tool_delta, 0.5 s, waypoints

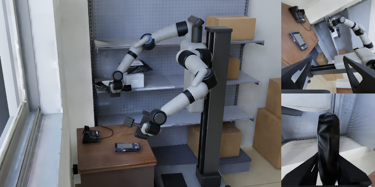R -189 691 1986, -26 29 92, 9 96 -27, 37. L 11 665 1414, -17 14 98, 34 -92 19, 89. Camera 935, 0 34 94, 100 0 0

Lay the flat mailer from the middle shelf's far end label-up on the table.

R494477489500499500463 L501500500500500500501
